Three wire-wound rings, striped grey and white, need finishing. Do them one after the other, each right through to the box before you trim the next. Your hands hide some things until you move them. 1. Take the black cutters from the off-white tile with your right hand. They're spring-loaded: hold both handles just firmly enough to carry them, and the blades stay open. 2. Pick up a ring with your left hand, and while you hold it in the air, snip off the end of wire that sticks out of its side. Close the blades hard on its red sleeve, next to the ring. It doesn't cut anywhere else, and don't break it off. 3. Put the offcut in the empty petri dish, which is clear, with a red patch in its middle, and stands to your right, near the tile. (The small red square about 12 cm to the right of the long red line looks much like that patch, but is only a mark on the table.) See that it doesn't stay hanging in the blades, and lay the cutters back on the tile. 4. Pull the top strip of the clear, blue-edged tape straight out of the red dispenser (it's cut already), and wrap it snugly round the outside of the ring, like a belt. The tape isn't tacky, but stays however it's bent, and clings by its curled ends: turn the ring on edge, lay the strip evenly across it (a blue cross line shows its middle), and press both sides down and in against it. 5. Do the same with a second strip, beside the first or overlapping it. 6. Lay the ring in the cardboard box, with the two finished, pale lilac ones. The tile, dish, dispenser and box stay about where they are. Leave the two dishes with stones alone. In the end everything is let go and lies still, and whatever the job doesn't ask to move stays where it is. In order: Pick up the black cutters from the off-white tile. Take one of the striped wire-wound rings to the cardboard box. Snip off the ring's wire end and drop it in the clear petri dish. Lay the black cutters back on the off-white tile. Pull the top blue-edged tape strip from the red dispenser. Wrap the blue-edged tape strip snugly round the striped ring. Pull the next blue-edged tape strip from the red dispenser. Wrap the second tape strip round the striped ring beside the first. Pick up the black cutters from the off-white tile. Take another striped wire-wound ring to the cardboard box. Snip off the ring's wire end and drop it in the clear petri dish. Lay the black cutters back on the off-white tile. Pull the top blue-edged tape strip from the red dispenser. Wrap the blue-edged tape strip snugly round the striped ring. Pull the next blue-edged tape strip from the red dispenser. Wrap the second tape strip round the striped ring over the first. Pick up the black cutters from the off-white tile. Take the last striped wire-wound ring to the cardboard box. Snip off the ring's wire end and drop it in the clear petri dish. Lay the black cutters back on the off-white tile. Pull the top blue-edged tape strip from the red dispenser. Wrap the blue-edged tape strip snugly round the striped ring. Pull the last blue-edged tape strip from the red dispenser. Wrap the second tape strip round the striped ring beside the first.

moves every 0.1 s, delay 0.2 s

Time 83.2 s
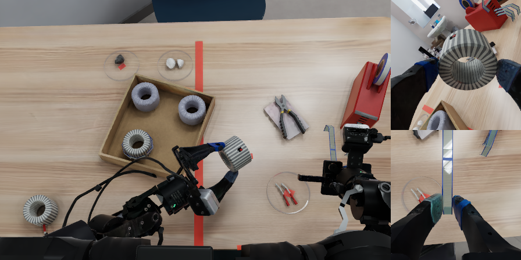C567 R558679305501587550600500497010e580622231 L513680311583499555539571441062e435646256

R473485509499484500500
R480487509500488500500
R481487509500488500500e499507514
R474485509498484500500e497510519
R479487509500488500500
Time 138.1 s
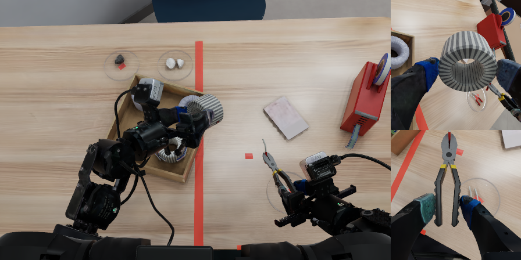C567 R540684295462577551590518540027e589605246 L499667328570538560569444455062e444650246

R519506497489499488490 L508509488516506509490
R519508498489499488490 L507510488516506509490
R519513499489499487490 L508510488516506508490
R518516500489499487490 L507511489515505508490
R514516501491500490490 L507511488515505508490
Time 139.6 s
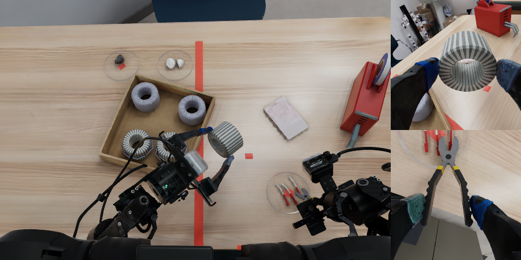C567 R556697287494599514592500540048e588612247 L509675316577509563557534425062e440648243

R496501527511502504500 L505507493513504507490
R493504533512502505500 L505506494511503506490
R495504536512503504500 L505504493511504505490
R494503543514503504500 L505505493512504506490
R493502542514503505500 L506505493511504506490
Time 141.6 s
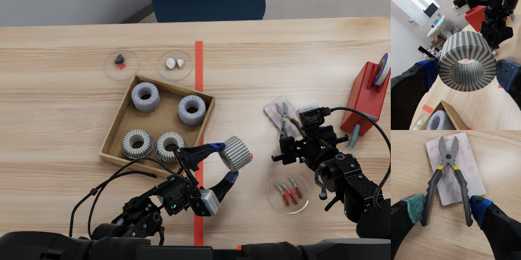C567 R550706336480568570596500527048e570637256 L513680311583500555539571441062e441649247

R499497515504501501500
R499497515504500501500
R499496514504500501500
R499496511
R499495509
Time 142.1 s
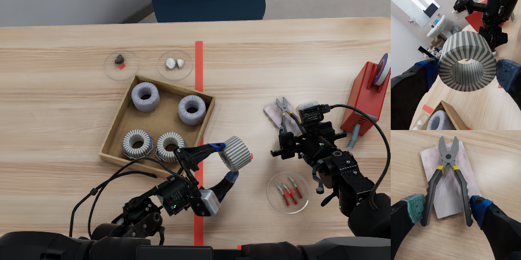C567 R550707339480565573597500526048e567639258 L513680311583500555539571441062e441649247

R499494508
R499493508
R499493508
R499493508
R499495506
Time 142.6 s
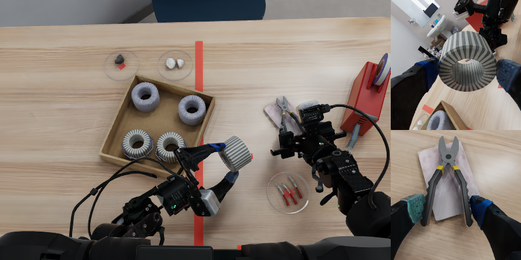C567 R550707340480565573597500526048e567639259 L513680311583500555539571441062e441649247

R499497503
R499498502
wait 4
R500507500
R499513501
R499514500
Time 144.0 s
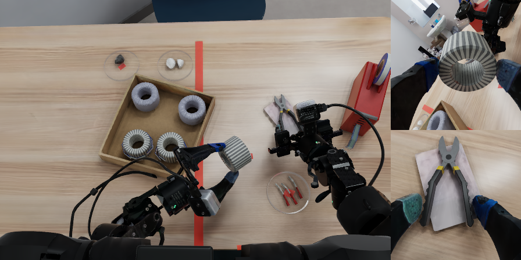C567 R550710342480564575597500526065e564640262 L513680311583500555539571441062e441649247

R501489497
R501478495
R504463490499501500500
R504457483497502500500
R514464481495507500492
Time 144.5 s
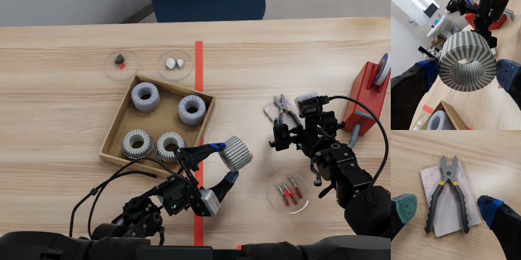C567 R550700343480563575597500525066e568637259 L513680311583500555539571441062e441649247

R523479479492512501492
R518496483492509500495
R520504484492510500493
R525508483491514501493
R534510480489516500490
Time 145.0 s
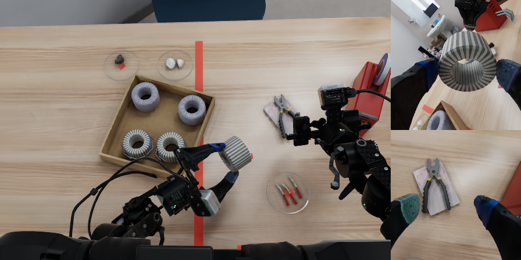C567 R558689338491568572599502510056e577630252 L513680311583500555539571441062e441649247

R535510480489516500493e502499490
R534510480489517500491e501500491
R532509481490517500494
R520508485493510501500
R519509488493509500493
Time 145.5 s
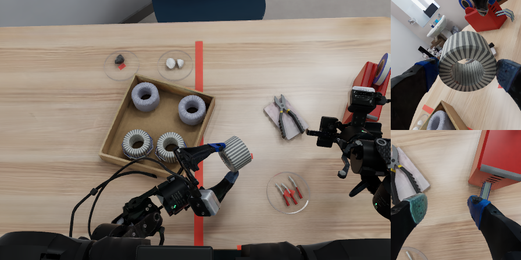C567 R573691331509578561598503481041e578629249 L513680311583500555539571441062e441649247

R519510489492510500493
R518508491493510500500
R513503497497507500500
R509503501498505501500
R506505503497505501500
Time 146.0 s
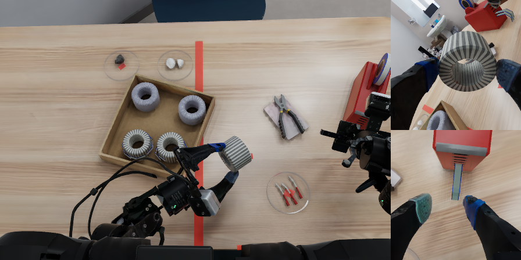C567 R582694327517584552595500468035e578629250 L513680311583500555539571441062e441649247

R505505505498504500500
R503505505498503500500
R504505504498503500500
R503505504498503500500
R502503501
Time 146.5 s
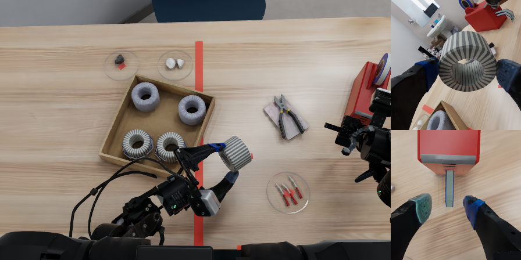C567 R584696329519585548593500462035e577631253 L513680311583500555539571441062e441649247

R501502499
R501501498
R501501499
R501501499
R501501498
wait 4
R500506499500500500495
R500511500500500500495
R499515500
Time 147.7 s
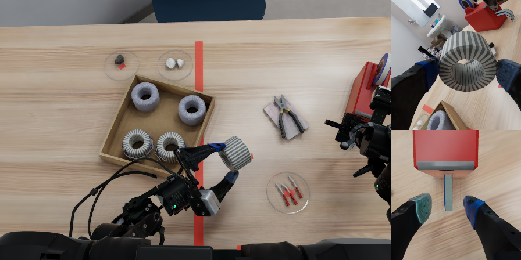C567 R585697330521586547592500460033e576632255 L513680311583500555539571441062e441649247

R499514502
R500508504
R500505504
R500501504501500500478
R499499503501500501478
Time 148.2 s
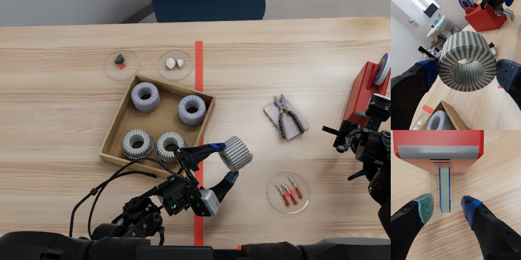C567 R585703329521587546592499460030e574634256 L513680311583500555539571441062e441649247

R499498503501500501488
R500498503
R500498503
R500498503
R498498498
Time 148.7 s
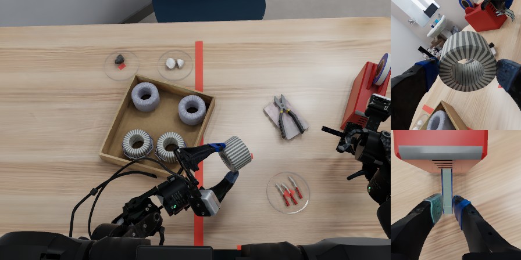C567 R585704329520587546592500460010e574634255 L513680311583500555539571441062e441649247

R496498492
R490499478
R488502465
R489503469
R488504467
R487503464
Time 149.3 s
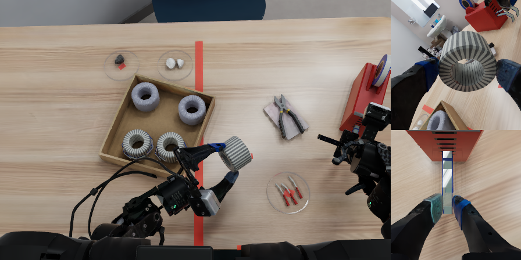C567 R580702322520586548592501460010e575633248 L513680311583500555539571441062e441649247

R484505458
R489504470e498499477
R490501469497498500500e498497476
R487496466
R484497459498498501500
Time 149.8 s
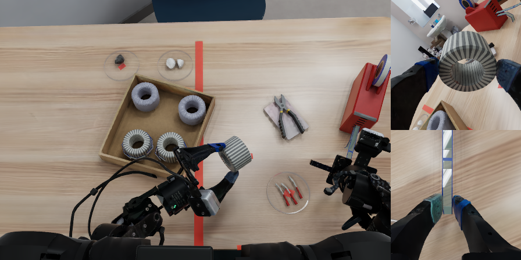C567 R575701310521585549592501460010e577629238 L513680311583500555539571441062e441649247

R485478472498492500500
R488459485497486500500
R481457502499481499500e516472499
R472469506499480499500e508487505
R465478507498480501500
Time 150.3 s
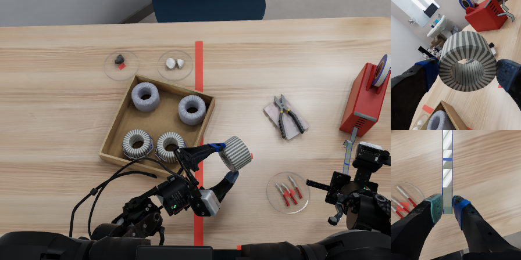C567 R569688302514585550597499476010e582621232 L513680311583500555539571441062e441649247

R467478511498480501500
R467475516500479500500
R467475517500479500500
R467475516500479500500e498510518
R468475517501480500500e495514518
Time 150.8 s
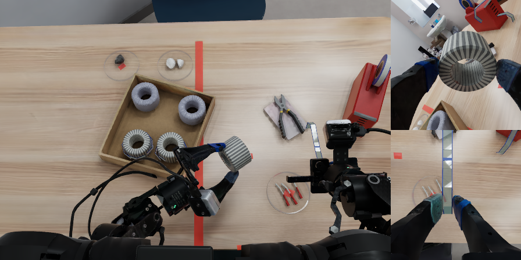C567 R552678306495588548600500510010e584618239 L513680311583500555539571441062e441649247

R466476516501481501500
R466476515500480500500
R469483508501483500500
R475492501501488501500
R479499495499491501500
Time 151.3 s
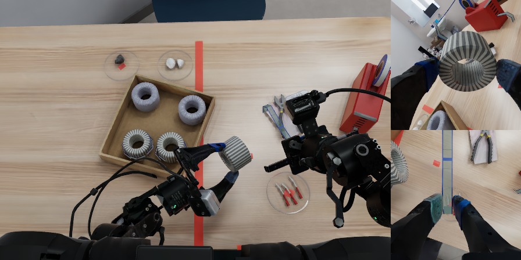C567 R537667314481588544591499541010e582623248 L513680311583500555539571441062e441649247

R483498496500493500500
R487498497500494500500
R489500496500495500500
R492501496500497500500
R492502494
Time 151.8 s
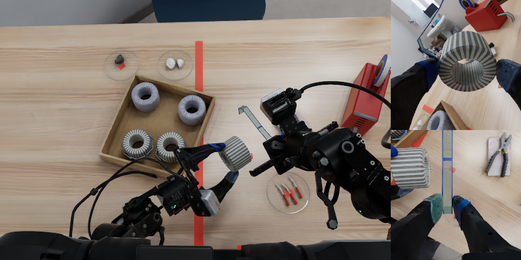C567 R529667312476588541586499551010e580627252 L513680311583500555539571441062e441649247

R492502495500498500500
R492503494499497500500
R494502495
R497500497
R498500499
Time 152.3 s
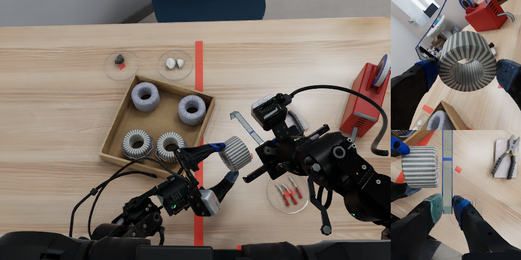C567 R526668310475588540584500554010e579628252 L513680311583500555539571441062e441649247

hold
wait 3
R493503494501499501500
R487506490502498502500
R485513486502498502500
R487519484500498502500
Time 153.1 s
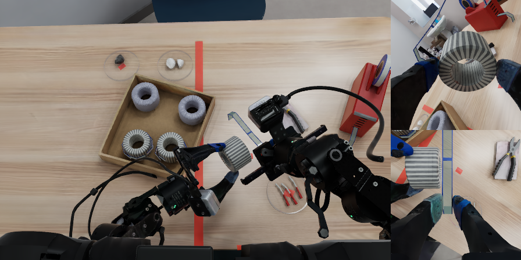C567 R524667310474587543583498555010e579629252 L513680311583500555539571441062e441649247

R492517487
R497514492
R501509495498500500518
R500506494498500500518
R500504495498500500512
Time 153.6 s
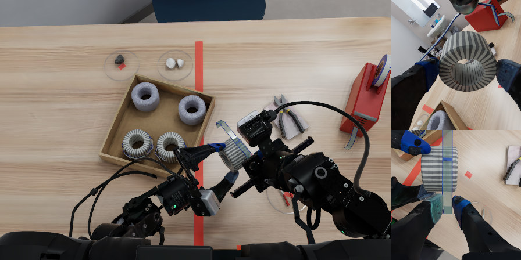C567 R521672307471585544582499557015e578630249 L513680311583500555539571441062e441649247

R500503495
R499492494499498501511
R498480494500496503511
R496483494503491505512 L499500499500502500490
R494492494505488508507 L499499497500504500490
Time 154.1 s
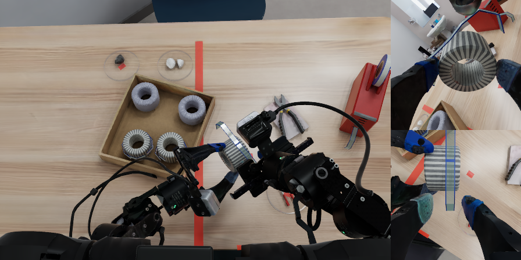C567 R520669306468585543581501559037e579629249 L513680311583500555539571441062e440649247

R494500490504487509510 L498500494500508500490
R495502489504486508506 L496500493500510500490
R496503490504486508509 L494500491500513500490
R496503490504487509506 L493500488500516500490
R496502490504487508509 L492500488500518501490
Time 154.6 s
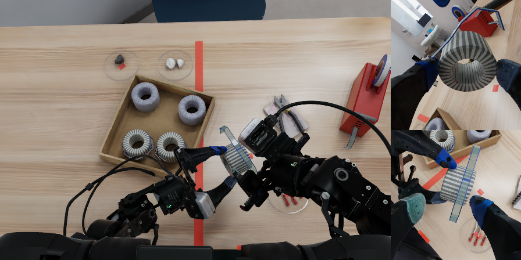C567 R515665303445573541563504577051e583622245 L513679307591499542531570436062e438648249

R496502490504487508506 L492499488500518501490
R495502491504487508509 L493499487500518501490
R496503492503487508507 L493500487500518501490
R498503494501492505500 L494501493500511501490
R498503495502493505506 L494500495500509501490
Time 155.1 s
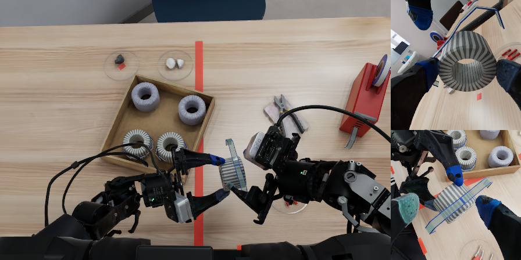C567 R511664299426559531541504591066e585618244 L510678299599498511509570429062e434646256

R496500495504491506506 L495500492500511501490
R497501495503492505500 L495500493500510501490
R496500496503492506506 L495500495500509501490
R495499496503490507506 L495501493500509501490
R496499498503492506500e500500509 L495501496500507501490
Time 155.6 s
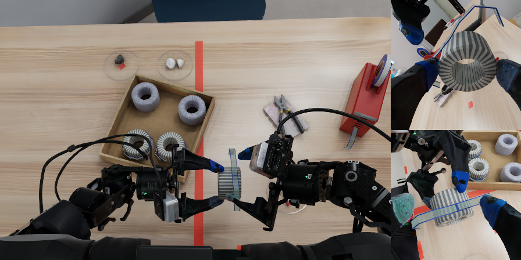C567 R509665295417551522527503596074e585619244 L509678295600499495497570429062e433645261

R497499499504493505500e502497511 L496500497500506500490
R498499498504493504500 L497500497500505500490
R500500501502496502500
R500499502
R500499502
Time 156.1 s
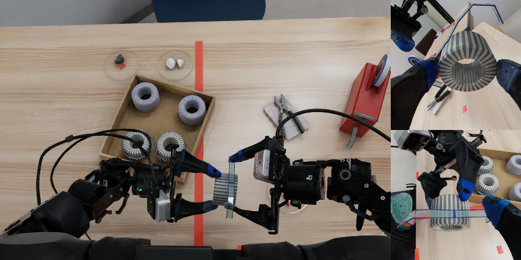C567 R507665294410542513515500599077e584620247 L507678293599500485490571430062e433644264

hold
hold
R500499502
hold
hold
